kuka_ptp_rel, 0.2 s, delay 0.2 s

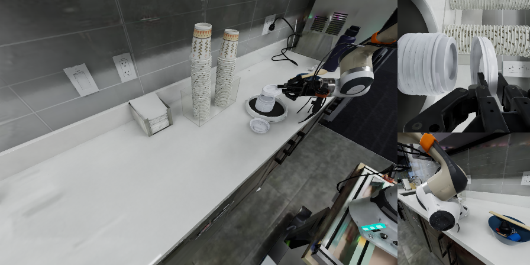R joints -37 17 -4 -131 97 103 -58, 561 -171 132, 78 60 -17, 15 9 98, 16. Camera 271 601 579, 52 -43 -74, -63 -77 0

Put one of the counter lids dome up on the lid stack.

PTP_REL {A1 0.78, A2 -0.05, A3 -0.78, A4 -0.09, A5 0.21, A6 -0.17, A7 -0.12}
GRIP(15.2)
